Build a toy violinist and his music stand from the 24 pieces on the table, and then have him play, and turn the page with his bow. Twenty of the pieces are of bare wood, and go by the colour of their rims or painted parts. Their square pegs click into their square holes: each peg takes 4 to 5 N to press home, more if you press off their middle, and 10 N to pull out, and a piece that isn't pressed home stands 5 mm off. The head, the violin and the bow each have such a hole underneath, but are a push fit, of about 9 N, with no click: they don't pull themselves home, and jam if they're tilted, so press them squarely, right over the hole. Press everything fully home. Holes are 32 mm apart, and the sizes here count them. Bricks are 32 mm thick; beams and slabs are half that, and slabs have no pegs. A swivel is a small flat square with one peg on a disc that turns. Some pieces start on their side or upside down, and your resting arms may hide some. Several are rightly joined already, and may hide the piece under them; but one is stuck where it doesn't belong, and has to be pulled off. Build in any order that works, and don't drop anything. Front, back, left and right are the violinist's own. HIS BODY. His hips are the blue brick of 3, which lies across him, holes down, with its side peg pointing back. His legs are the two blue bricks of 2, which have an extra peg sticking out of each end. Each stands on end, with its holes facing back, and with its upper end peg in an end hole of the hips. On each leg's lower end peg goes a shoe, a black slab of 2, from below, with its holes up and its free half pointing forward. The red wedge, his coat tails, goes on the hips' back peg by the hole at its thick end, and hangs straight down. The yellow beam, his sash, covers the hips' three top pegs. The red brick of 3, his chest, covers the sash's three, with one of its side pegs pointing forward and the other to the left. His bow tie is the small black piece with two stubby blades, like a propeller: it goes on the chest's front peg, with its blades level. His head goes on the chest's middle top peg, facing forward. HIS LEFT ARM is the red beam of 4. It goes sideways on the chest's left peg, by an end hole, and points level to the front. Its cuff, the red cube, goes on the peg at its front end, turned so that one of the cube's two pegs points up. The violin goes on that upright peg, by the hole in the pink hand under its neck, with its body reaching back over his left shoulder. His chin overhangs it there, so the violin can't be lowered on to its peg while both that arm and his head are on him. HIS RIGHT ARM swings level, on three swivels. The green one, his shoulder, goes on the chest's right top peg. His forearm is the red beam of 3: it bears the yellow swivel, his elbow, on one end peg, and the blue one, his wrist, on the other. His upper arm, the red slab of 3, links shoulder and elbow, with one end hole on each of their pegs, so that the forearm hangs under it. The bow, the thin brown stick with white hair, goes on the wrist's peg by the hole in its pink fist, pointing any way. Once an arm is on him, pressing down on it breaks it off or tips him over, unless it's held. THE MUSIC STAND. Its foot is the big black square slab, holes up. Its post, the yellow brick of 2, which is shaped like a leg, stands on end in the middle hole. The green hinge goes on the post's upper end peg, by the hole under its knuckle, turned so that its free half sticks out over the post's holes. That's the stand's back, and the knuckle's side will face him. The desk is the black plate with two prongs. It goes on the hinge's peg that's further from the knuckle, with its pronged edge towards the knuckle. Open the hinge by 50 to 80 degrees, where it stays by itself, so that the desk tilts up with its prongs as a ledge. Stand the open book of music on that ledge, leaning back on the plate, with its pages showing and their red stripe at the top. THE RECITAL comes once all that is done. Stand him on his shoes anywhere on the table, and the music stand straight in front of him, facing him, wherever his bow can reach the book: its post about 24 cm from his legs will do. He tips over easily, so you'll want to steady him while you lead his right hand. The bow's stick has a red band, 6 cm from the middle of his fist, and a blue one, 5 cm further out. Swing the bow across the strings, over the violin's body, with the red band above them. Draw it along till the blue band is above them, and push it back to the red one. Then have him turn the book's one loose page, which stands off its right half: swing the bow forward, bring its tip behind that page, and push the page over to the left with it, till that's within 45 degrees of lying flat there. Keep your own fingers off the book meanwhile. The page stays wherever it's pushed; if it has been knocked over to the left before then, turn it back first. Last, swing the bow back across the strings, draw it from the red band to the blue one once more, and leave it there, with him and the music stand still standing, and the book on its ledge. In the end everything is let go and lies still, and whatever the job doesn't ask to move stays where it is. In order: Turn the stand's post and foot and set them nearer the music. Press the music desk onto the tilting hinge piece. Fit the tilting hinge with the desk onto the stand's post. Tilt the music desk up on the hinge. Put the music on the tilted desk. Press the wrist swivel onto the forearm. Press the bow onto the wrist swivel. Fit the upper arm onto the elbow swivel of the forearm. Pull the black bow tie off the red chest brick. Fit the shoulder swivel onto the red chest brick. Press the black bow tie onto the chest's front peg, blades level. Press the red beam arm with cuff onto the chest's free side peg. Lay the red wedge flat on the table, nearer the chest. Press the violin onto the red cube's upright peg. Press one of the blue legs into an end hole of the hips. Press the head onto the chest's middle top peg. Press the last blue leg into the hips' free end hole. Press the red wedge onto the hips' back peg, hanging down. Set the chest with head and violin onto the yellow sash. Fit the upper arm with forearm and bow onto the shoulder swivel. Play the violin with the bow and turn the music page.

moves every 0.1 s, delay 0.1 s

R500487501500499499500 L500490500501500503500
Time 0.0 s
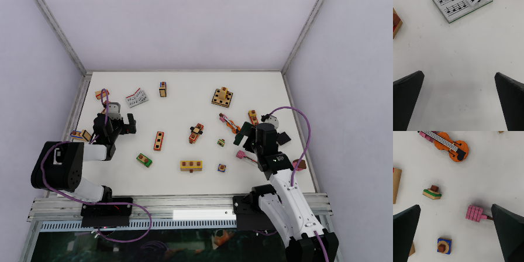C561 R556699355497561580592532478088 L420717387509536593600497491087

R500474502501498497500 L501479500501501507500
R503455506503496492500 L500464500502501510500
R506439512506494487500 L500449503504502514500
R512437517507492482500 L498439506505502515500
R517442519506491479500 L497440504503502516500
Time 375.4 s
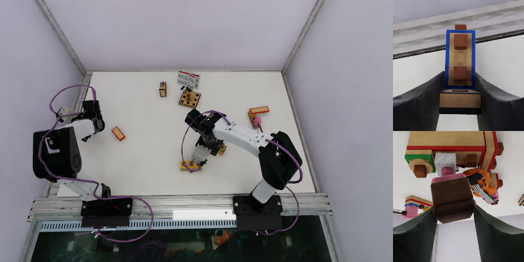C561 R525708359514597522413501550043 L367718371415550518521501598032

R501525482489500499490
R502530478487500499490
R502534474484500499490
R502538470482500499490
R502537470482500499490
R501537470482500499490
R500535472483500500490
R500535472483500500490
R499523482489500500490
R498512491495499500490
R498506496498499500490
R498500500501499500490
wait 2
R499501498
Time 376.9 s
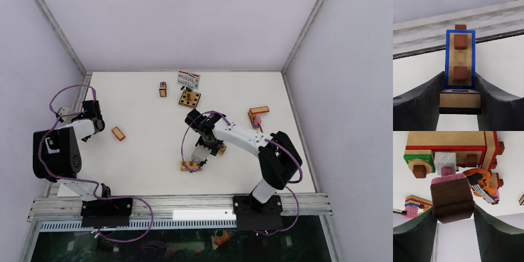C561 R525709359514596523414501550043 L367718371415550518521501598032

R499501498
R499501498
R499501498
R499501498
R499501498
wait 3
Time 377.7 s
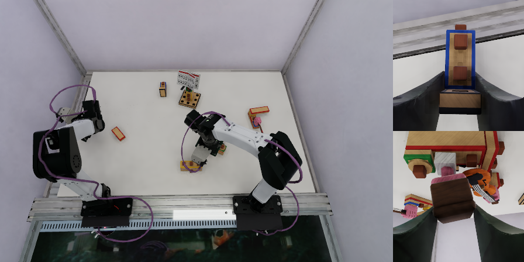C561 R525709359515596523413501550043 L367718371415550518521501598032

hold
R498502498499500497490
R497504497499500494490
R497506496498500494490
R497507497497501496490
R497509496495501498490
R498511495494501500490
R498512493493501500490
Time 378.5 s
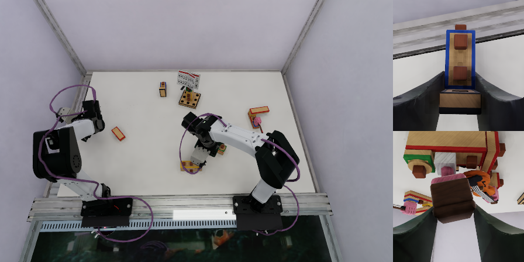C561 R524709359519595525413505549043 L367718371415550518521501598032

R498513492492501500490
R498512492492501500490
R498512492492501500490
R498511492492501501490
R498511492492501501490
R498511492492501501490
R498511492492501501490
R498511492492501501490
R498511492492501501490
R498511492492501501490
R498511492492501501490
R498511492492501501490
R498511492492501501490
R497511492492501501490
R497511492492501501490
R497511492492501501490
R499509493494501500490
R500507495496500500490
R500504497498500500490
R500500500500500500490
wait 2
R501501499499500500523
R501501499499500500523
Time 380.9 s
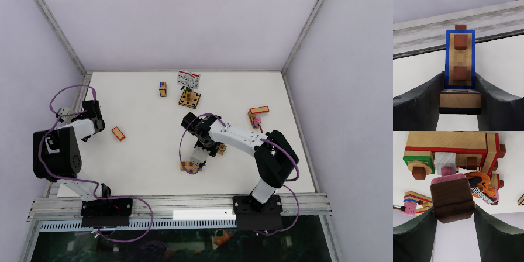C561 R524710359519595525413505549043 L367718371415550518521501598032

R501501499499500500522
R500498501
R499496502
R499496503
R500496503
R500496503
R499496502
R499496502
R499497502
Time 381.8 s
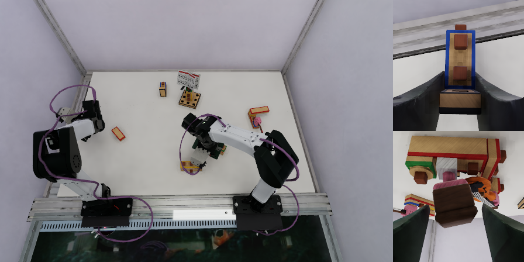C561 R524711358519595523413505549064 L367718371415550518521501598032

R500498502
hold
R500496499
R499492498
R498487497
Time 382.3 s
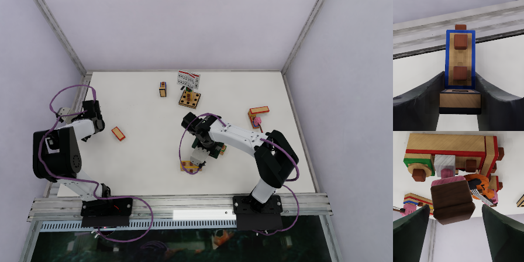C561 R524710359518595524413505549064 L367718371415550518521501598032

R498483496
R497481494
R498479492
R499477491
R500475491
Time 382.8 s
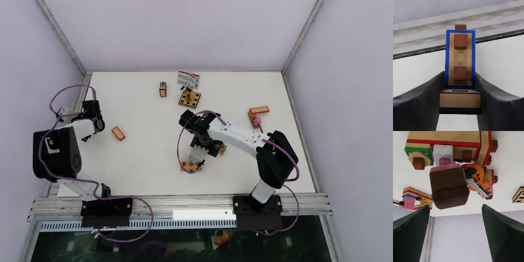C561 R522704358519595523412506547064 L367718371415550518521501598032

R500474491501503500500
R500472490501503500500
R488473488502500502500
R476476486502497503500
R479483488501497503500
